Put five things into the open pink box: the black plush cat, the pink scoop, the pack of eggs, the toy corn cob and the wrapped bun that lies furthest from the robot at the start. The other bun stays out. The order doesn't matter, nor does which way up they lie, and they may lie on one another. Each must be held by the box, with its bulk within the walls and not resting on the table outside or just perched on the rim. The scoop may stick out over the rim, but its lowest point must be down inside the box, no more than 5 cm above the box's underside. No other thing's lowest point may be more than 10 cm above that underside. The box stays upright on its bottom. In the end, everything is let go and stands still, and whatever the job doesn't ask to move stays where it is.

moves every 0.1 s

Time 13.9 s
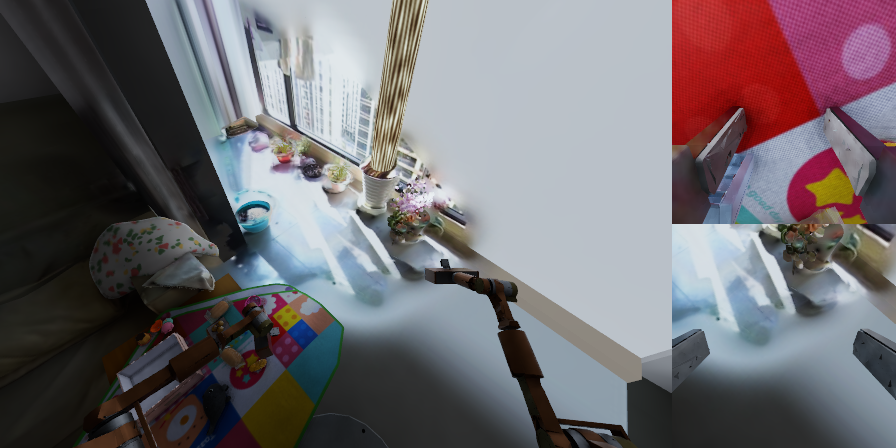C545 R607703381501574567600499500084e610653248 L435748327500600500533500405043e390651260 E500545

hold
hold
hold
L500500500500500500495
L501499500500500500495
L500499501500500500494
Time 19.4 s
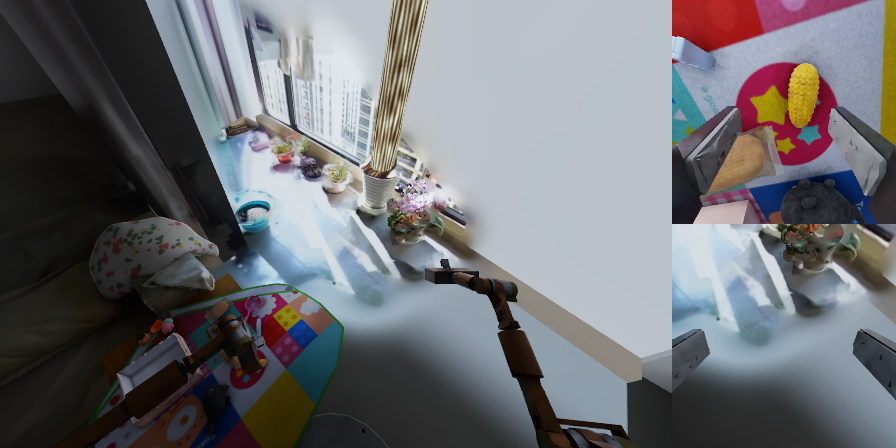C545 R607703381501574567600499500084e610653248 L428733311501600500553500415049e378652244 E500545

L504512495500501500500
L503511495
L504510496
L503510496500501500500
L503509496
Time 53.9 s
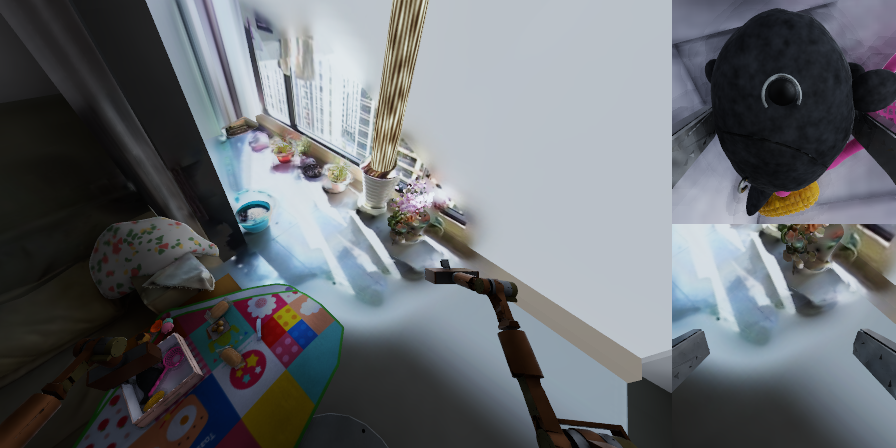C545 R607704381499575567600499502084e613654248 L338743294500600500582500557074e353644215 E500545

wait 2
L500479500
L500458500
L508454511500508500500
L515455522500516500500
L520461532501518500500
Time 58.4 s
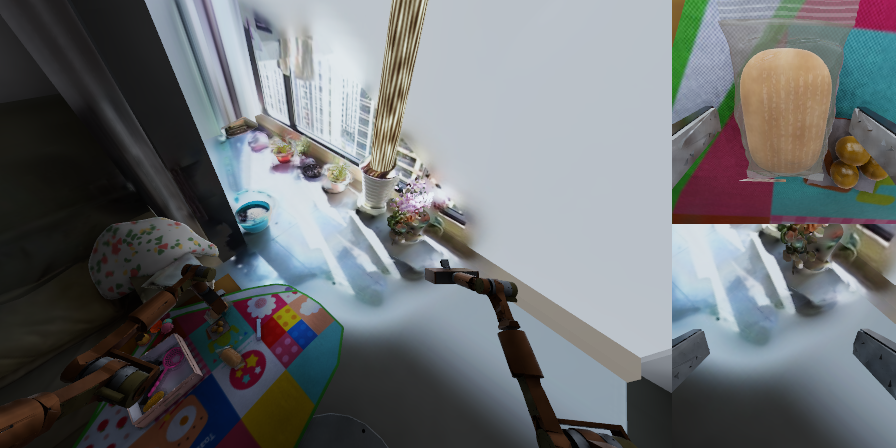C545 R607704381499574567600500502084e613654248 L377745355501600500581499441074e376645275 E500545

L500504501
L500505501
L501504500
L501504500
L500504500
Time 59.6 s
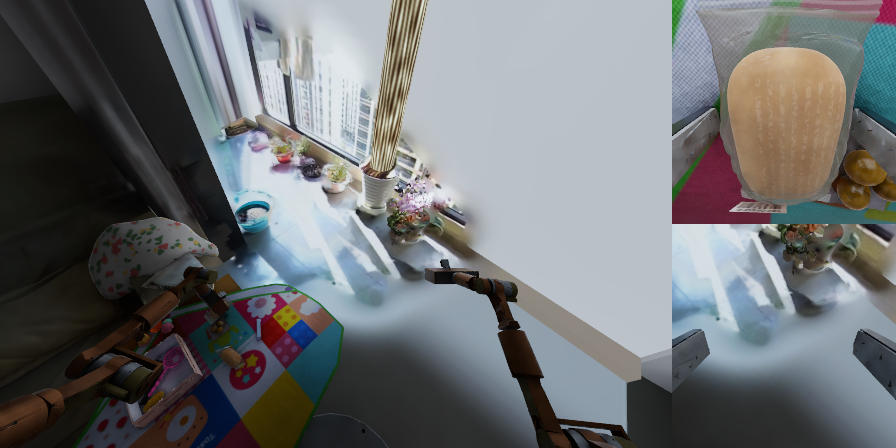C545 R607704381499574567600500502084e613654248 L377749355501600500581499441074e377644277 E500545

L500500500500500500495
L500500500500500500493
L500500500500500500493
L500500500500500500493
L500500501500500500493
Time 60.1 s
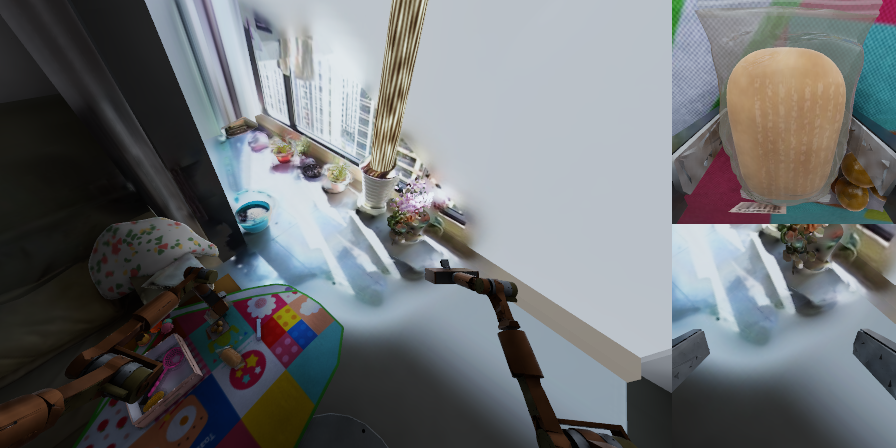C545 R607704381499574567600500502084e613654248 L377749355501600500581499441058e377644277 E500545

L500500500500500500493
L500499500500500500493
L500500500500500500493
L500500500500500500493
L500500500500500500493
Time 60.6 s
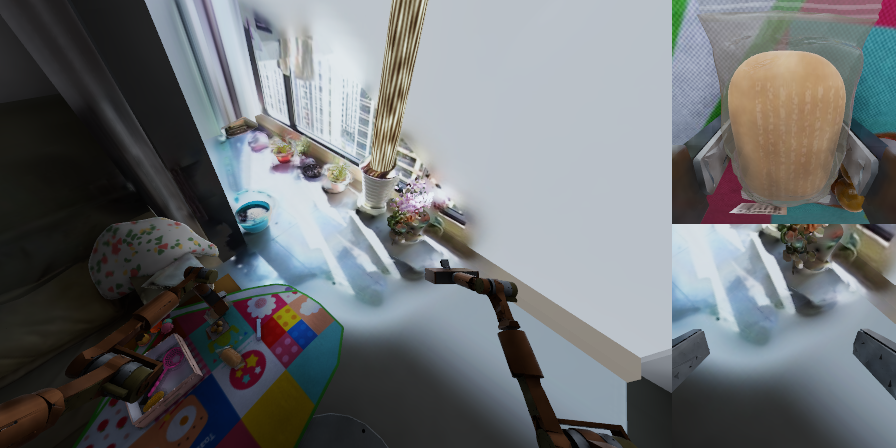C545 R607704381499574567600500502084e613654248 L377749355501600500581499441043e377644277 E500545

L500500500500500500493
L500500500500500500493
L500500500500500500493
L500499500500500500495
L500500500500500500495
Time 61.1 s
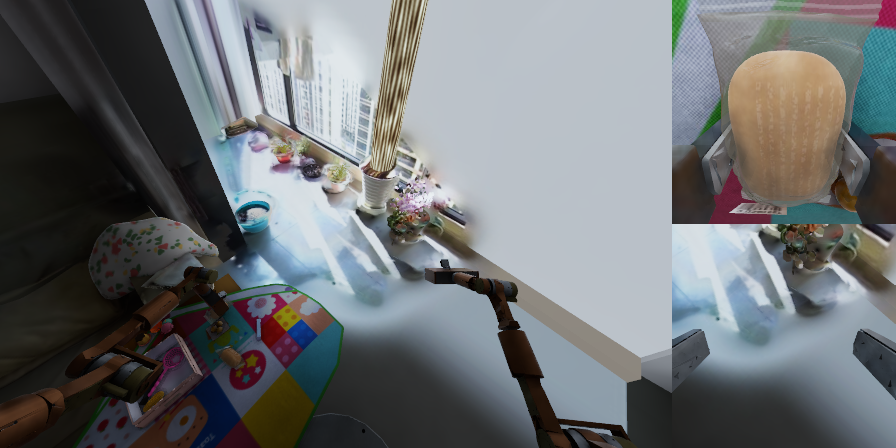C545 R607704381499574567600500502084e613654248 L377749355501600500581499441040e376644276 E500545

L500483500500500501506
L501465500
L498455494501498500500
L495449487501496500500
L492454475
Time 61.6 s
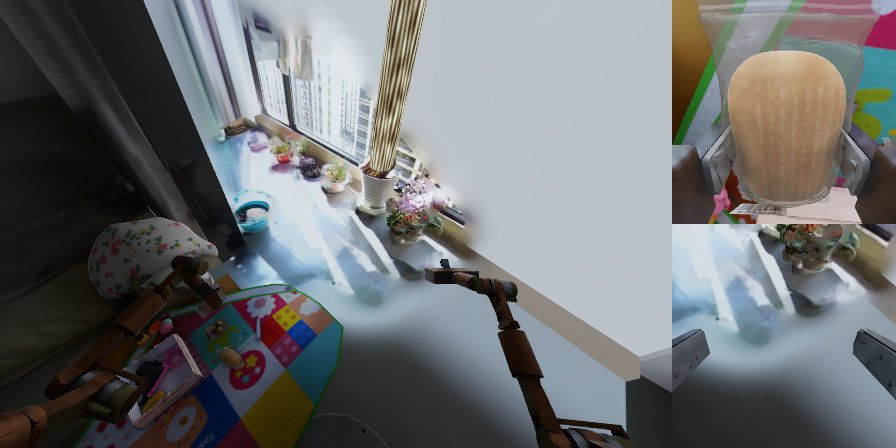C545 R607704381499574567600500502084e613654248 L377727352501600501582500443040e371646268 E500545

L490459466
L493480478
L497497494
hold
hold
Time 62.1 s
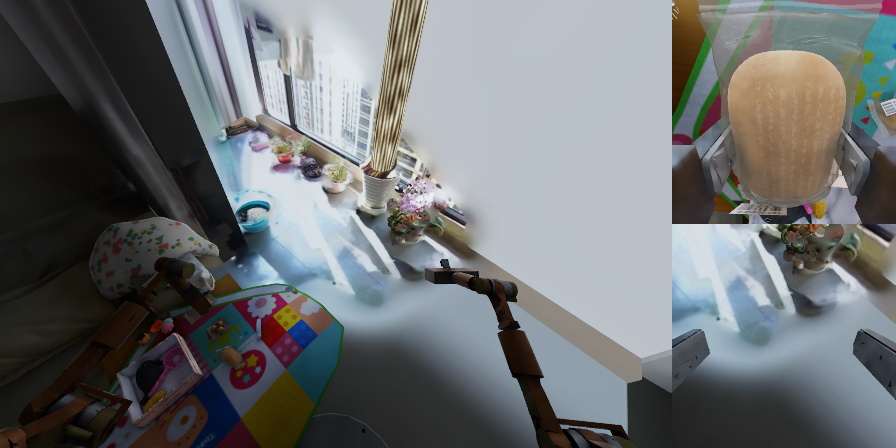C545 R607704381499574567600500502084e613654248 L374720344500600500582500443040e367648257 E500545

L498505489e498502490
L490516460499500499500e493507462
L481525427e488508429
L474525406e486503407
L471517400e486494402
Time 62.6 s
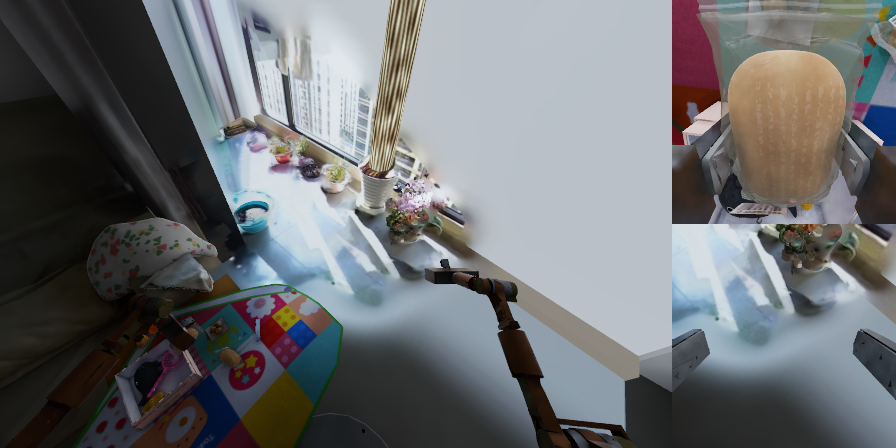C545 R606704381499574567600500502084e613654248 L367728313501600500582499443040e363650231 E500545

L473507412e489487415
L482501444e494488446
L493500477e498494478
L499500496
hold
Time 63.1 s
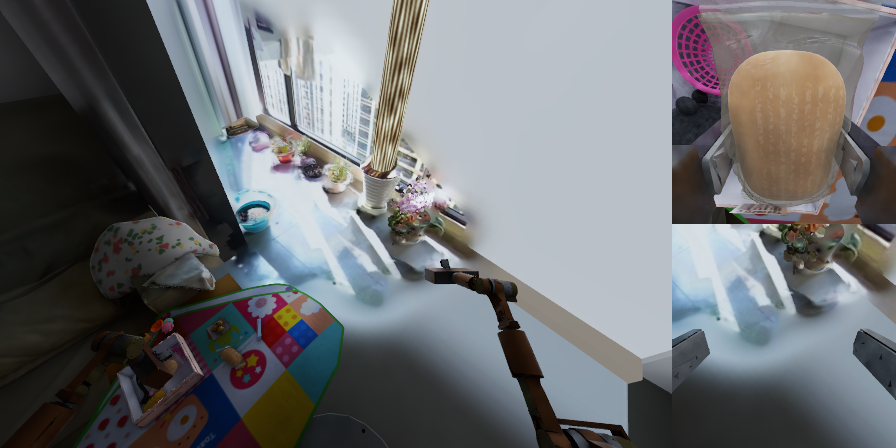C545 R607704381499574567600500502084e613654248 L361729293501600499583499444040e361646210 E500545

hold
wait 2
L502504499501500501500
L504508497
L504511499
L501513499
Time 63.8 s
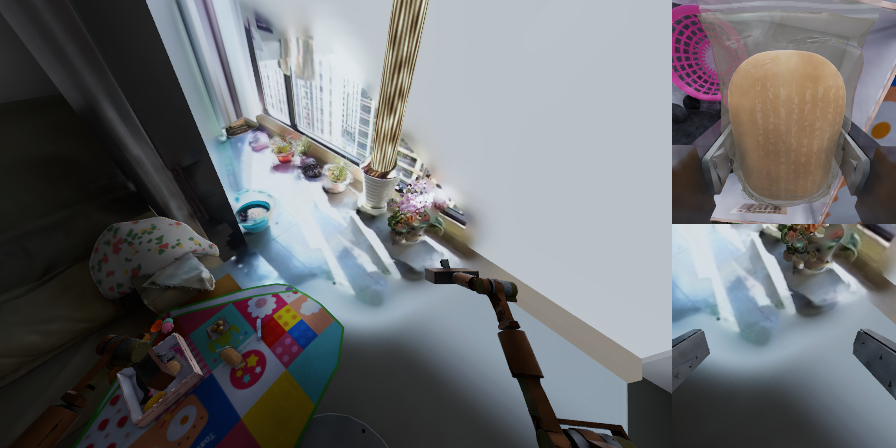C545 R607704381499574567600500502084e613654248 L362733292500600500583500444040e363646209 E500545

L500511500
L500510500
L500510501
L500509501
L500508501
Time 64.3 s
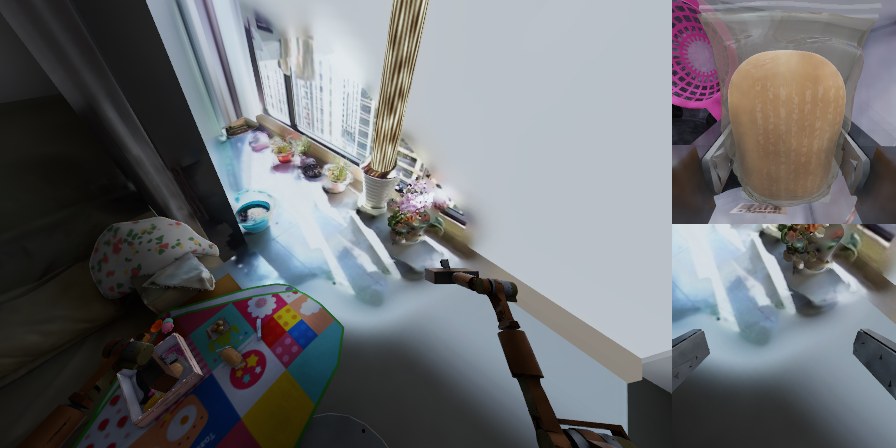C545 R607704381499574567600500502084e613654248 L362738292500600500583500444040e364647210 E500545

L500507500
L500507500
L501506500
L501505500
L500505501
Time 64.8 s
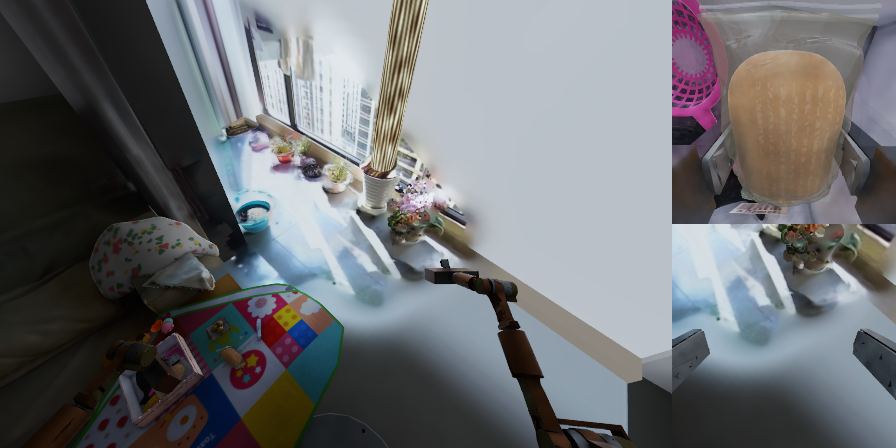C545 R607704381499574567600500502084e613654248 L362742292500600500583500444040e364647210 E500545

L500505501
L500504500
L500503500
L500504501
L500504500
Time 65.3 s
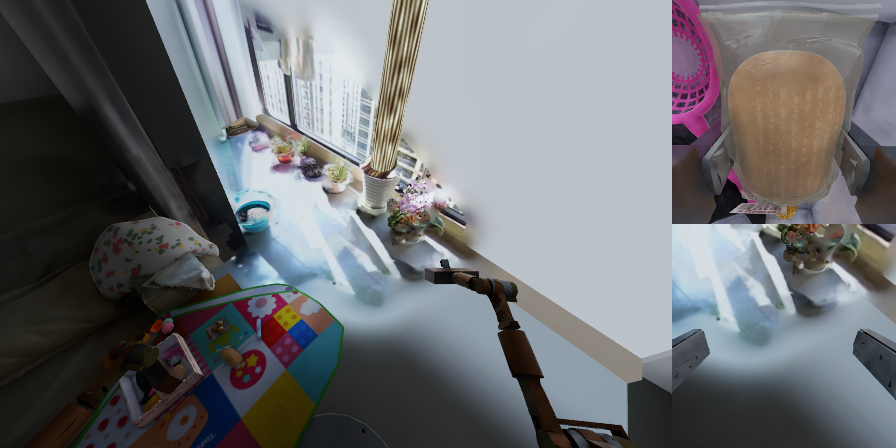C545 R607704381499574567600500502084e613654248 L362744292500600500583500444040e365648211 E500545

L501504500
L500505501
L500505500
L500504500
L500504501
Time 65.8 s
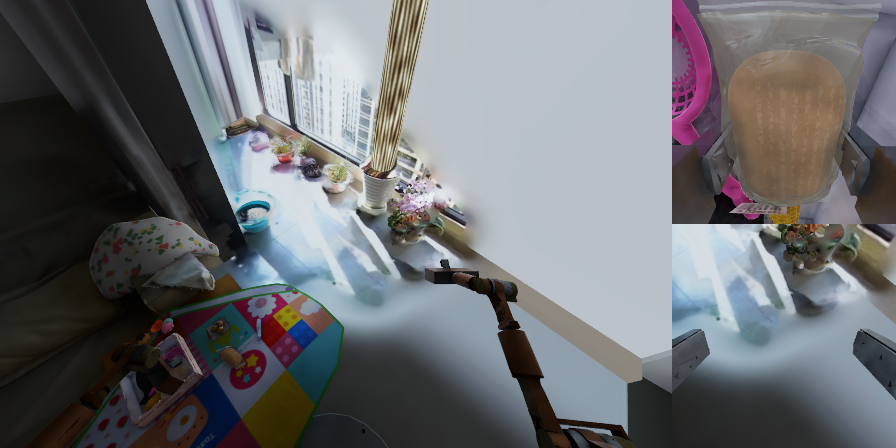C545 R607704381499574567600500502084e613654248 L362746292500600500583500444040e365648212 E500545

L500503500
hold
hold
hold
hold
L500500501500500500520
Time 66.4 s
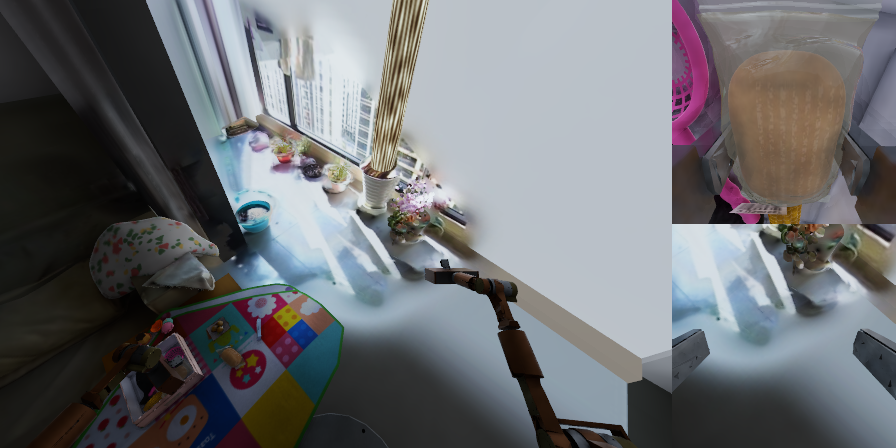C545 R607704381499574567600500502084e613654248 L362747292500600500583500444047e365648212 E500545

L500500501500500500520
L501500500500500500506
hold
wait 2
L500478500
L500457500
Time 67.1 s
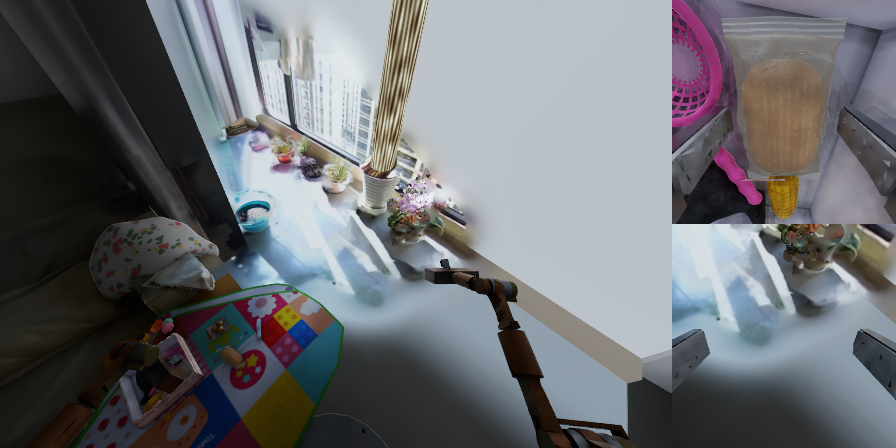C545 R607704381499574567600500502084e613654248 L363743293500600501583500444059e365648211 E500545

L506454512499508500500
L512456524499516500500
L516461537501512500500
L519467541501505500500
L512482525
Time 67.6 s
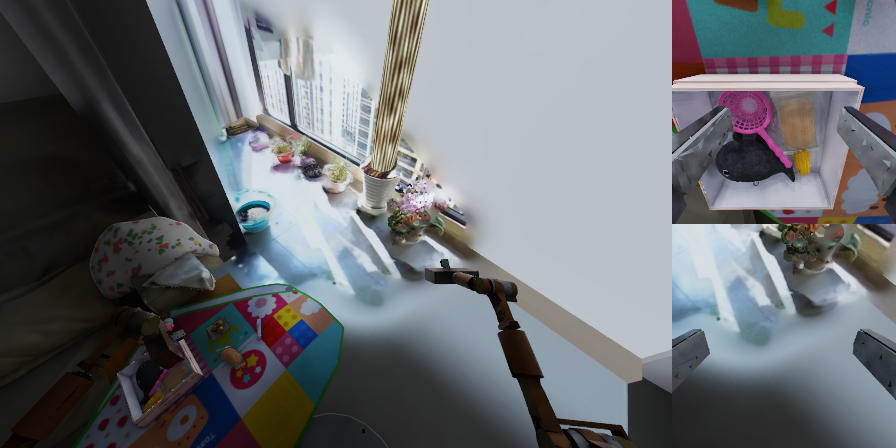C545 R607704381499574567600500502084e613654248 L369720308500600500572500431059e360648223 E500545

L503495508
hold
hold
hold
L502504504e502501505
L506514514e507504515
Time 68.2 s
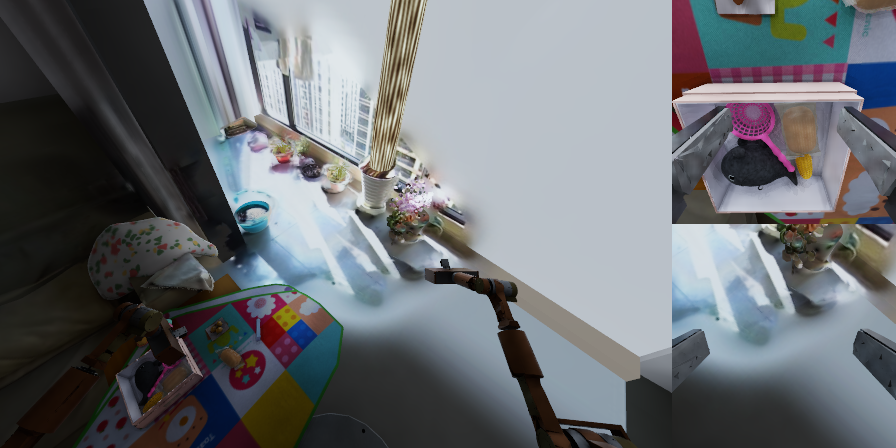C545 R606704381499574567600500502084e613654248 L370722309500600500572500431059e361649226 E500545

L511525527e514506528
L517531538e519507538
L521533543e522506544
L522531542e523504545
L521526538e522501541
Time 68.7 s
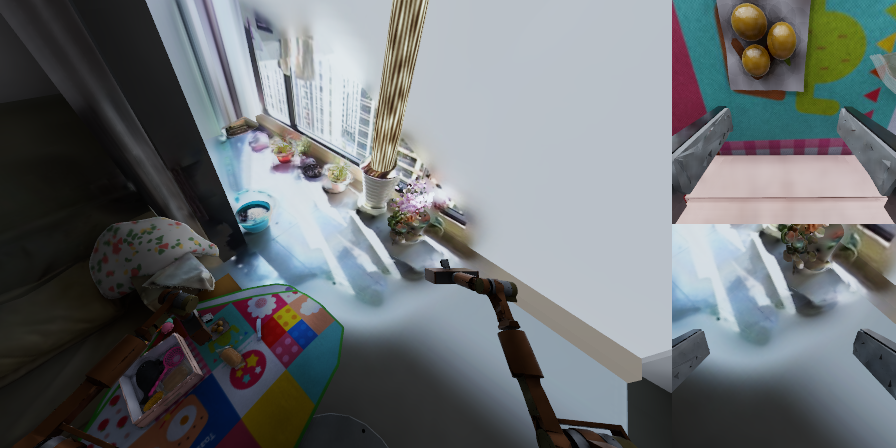C545 R607704381499574567600500502084e613654248 L378739329500600500573499431059e370651245 E500545

L517519530e518500533
L511511519e511499521
L505503508e505499509
L501500502
hold
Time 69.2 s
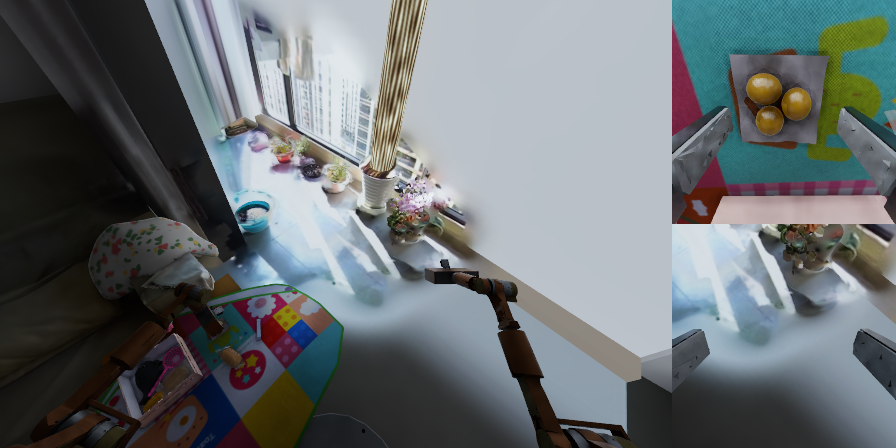C545 R607704381499574567600500502084e613654248 L382742336501600500572500431059e375651254 E500545

hold
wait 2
L500501501500501500524
L499503502500502500524
L499504502500501500505
L499504501
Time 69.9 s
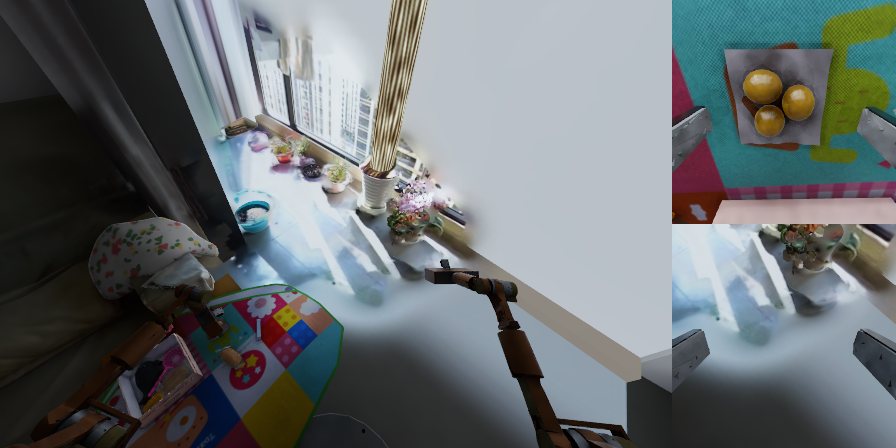C545 R607704381499574567600500502084e613654248 L382744336500600500571500430084e375651254 E500545

L499504502
L499503502500501500500
L500503501
L500504501
L500504500
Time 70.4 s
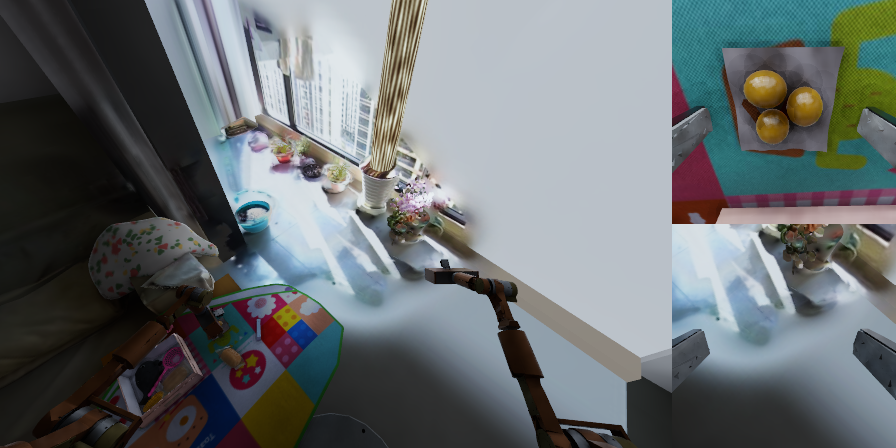C545 R607704381499574567600500502084e613654248 L381746336500600500571500429084e375651255 E500545

L500504500
L500504500
L500504501
L501504501
L500504500
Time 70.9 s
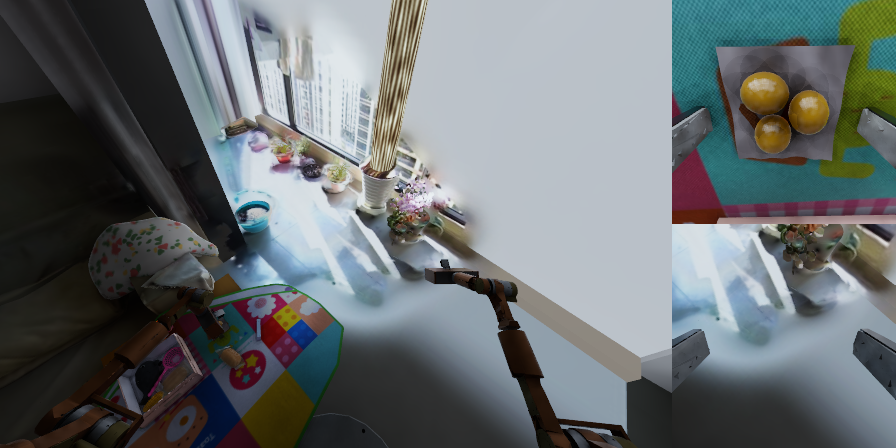C545 R606704381499574567600500502084e613654248 L381748336500600500571500429084e375651256 E500545

L500503500
L500502500
L501502501
L501502501
L500502500
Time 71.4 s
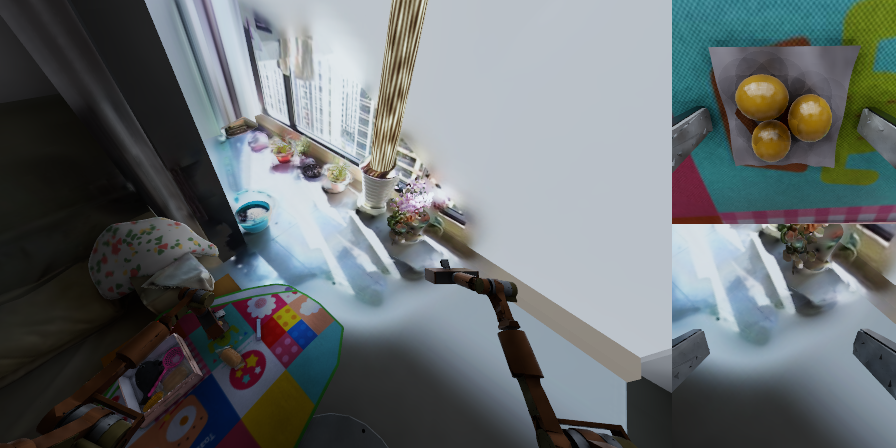C545 R606704381499574567600500502084e613654248 L381750336500600500571500429084e376651256 E500545

L500503500
L500502500
L500502501
L500500500
L500500500
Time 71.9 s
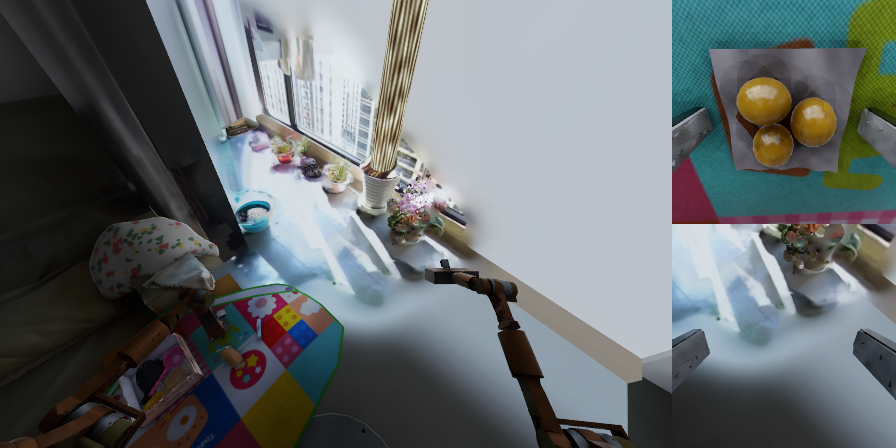C545 R606704381499574567600500502084e613654248 L382750337501600500571500429083e376651257 E500545

hold
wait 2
L500500500500500500495
L500500500500500500495
L500500500500500500492
L500500501500500500492
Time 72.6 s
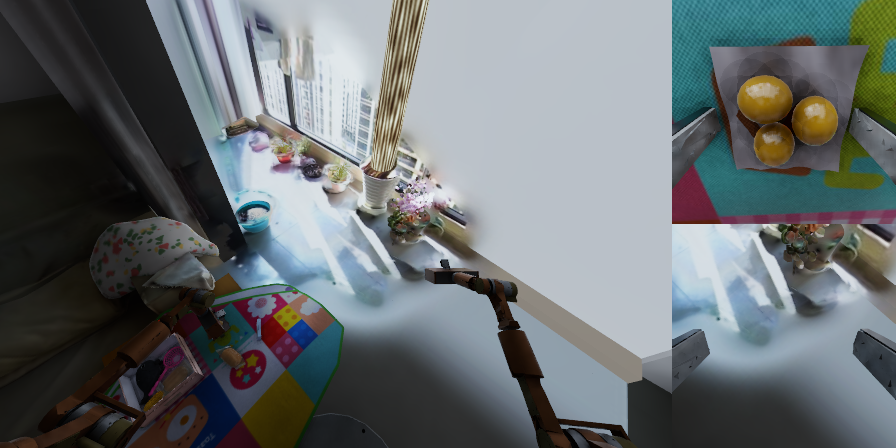C545 R606704381499574567600500502084e613654248 L381750337500600500571500429073e376651257 E500545

L501500500500500500492
L500500500500500500492
L500500500500500500492
L500500500500500500492
L500500500500500500492
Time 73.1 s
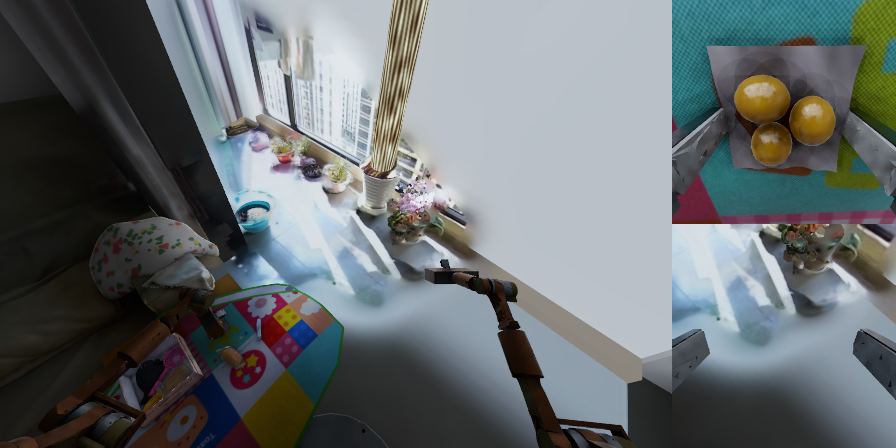C545 R606704381499574567600500502084e613654248 L381751337500600500571500429063e376651257 E500545

L501500500500500500495
L500500500500500500495
L500482500500500500506
L501465500
L490459491500497500500
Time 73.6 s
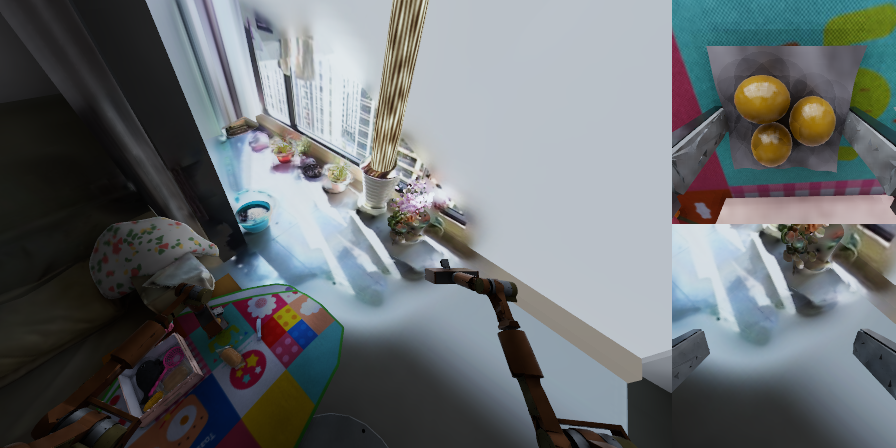C545 R607704381499574567600500502084e613654248 L381741336500600500571500429063e374651253 E500545

L479456481500495500500
L471462473500497500500
L468468469
L481483481
L494497495
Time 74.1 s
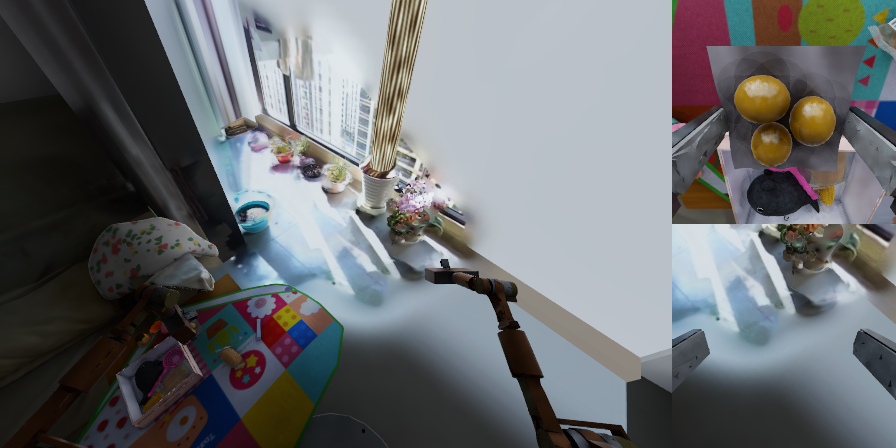C545 R606704381499574567600500502084e613654248 L369725324500600499574500433063e364650239 E500545

hold
hold
hold
L483508483e493499483
L449519451e480494451
L440518442e478491445
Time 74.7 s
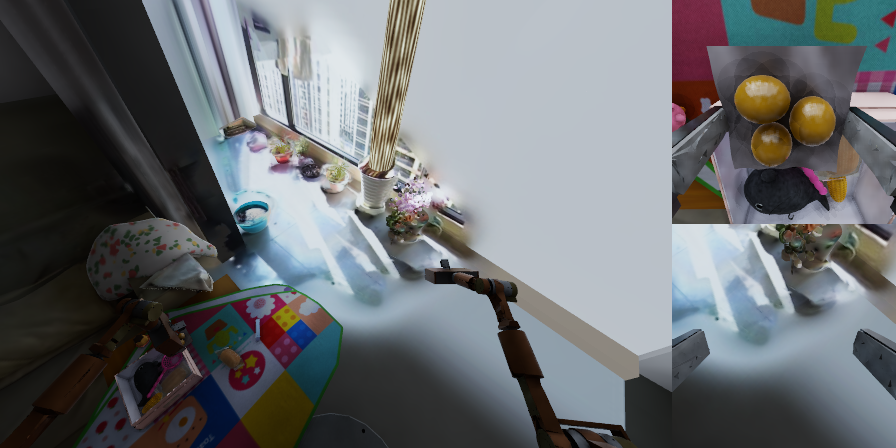C545 R606704381499575567600500502084e613654248 L357730312501600500573500432063e361649230 E500545

L468508468e489494472
L494501494
hold
hold
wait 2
L502504502
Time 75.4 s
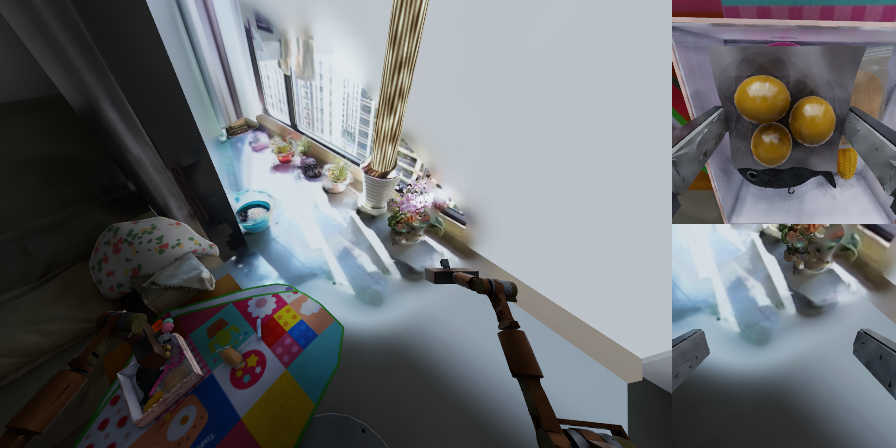C545 R606704381499574567600500502084e613654248 L352731307500600500574500433063e358648224 E500545

L503507504500501500500
L503506504
L501505502
L500506501
L500507500
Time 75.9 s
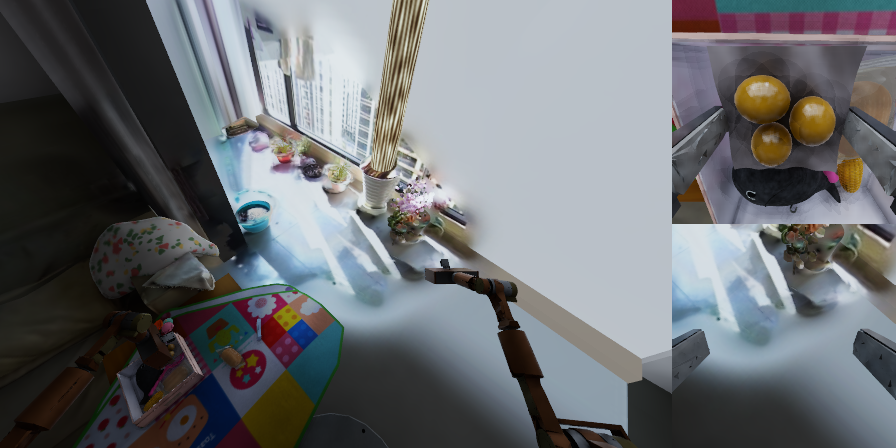C545 R606704381499574567600500502084e613654248 L353735308501600500573499432063e359648226 E500545

L500506500
L500506500
L500505500
L500504500
L501504500
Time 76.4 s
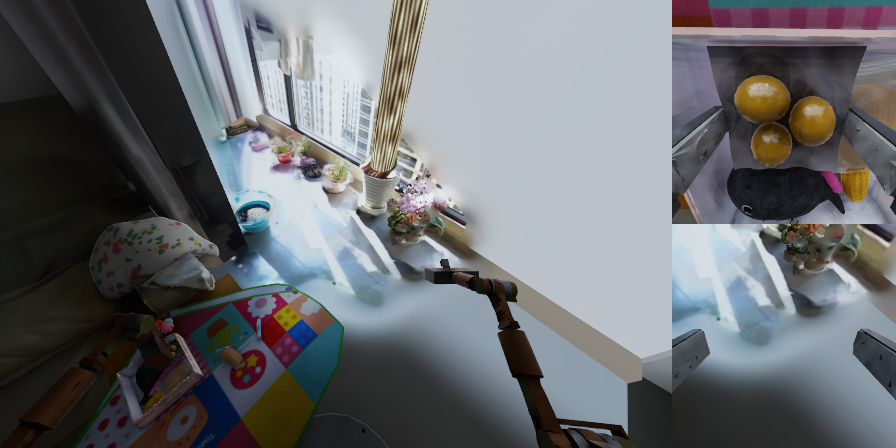C545 R606704381499574567600500502084e613654248 L353737308501600500573499432063e359648226 E500545

L500504500
L500504500
L500504501
L500505500
L500505500
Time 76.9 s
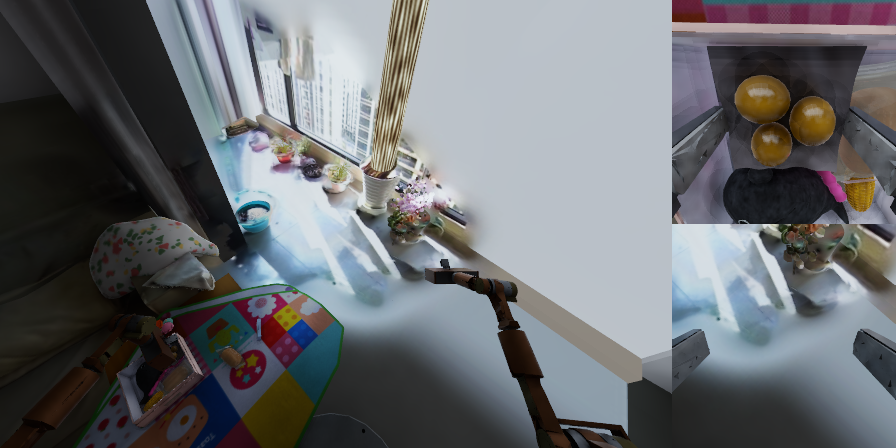C545 R606704381499574567600500502084e613654248 L353740308501600500573499432063e360649227 E500545

L500504500
L500504500
L500504500
hold
hold
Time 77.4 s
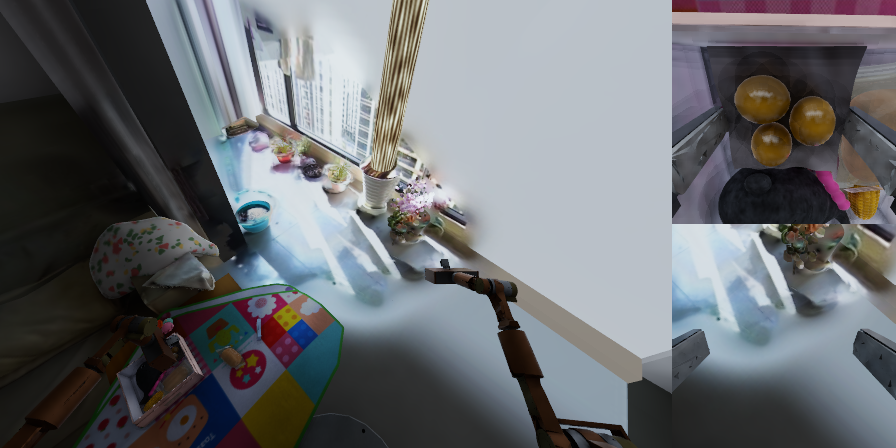C545 R606704381499574567600500502084e613654248 L353741308501600500573499432064e360649227 E500545

hold
hold
L500500500500501500514
L501500500500501500513
hold
hold
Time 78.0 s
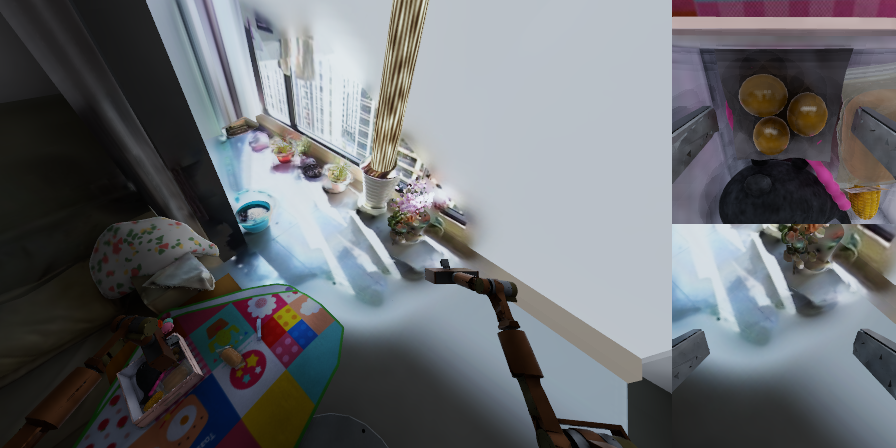C545 R606704381499574567600500502084e613654248 L353741308500600500573499431076e360649227 E500545

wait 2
L500477500
L500455501
L499449500
L499449501
L499449500
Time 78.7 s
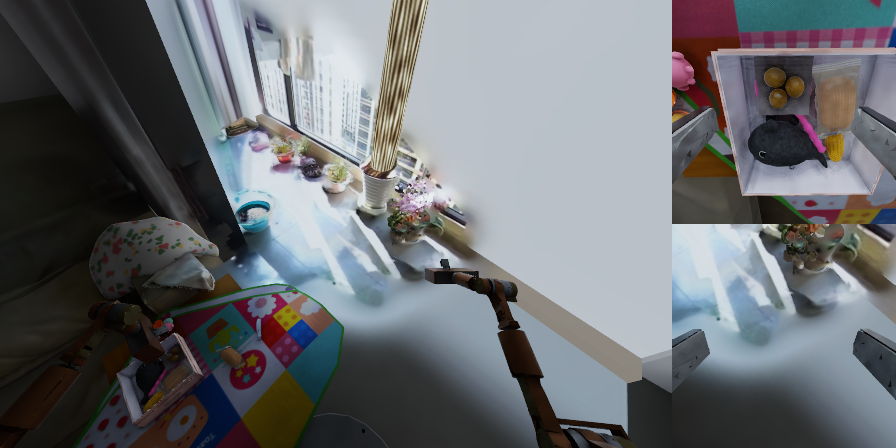C545 R606704381499574567600500502084e613654248 L354720309500600500572500431076e356647225 E500545

L499449500
L499472500
L500494501
hold
hold
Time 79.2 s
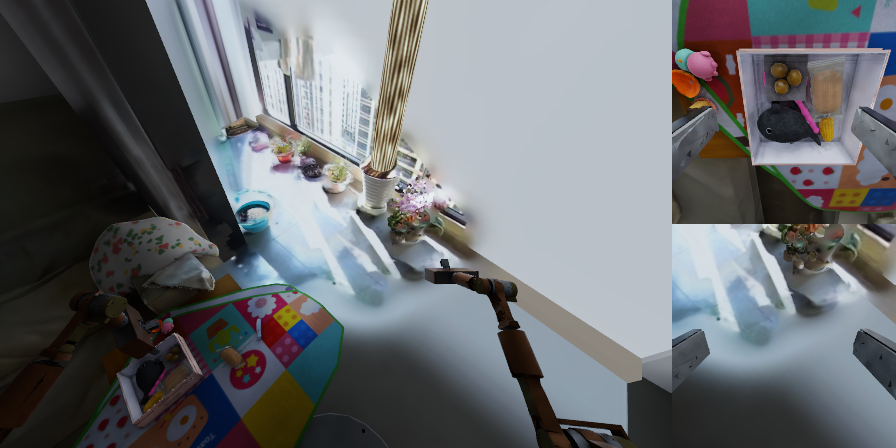C545 R606704381499574567600500502084e613654248 L353707309500600500572500431076e353646226 E500545

hold
hold
hold
hold
hold
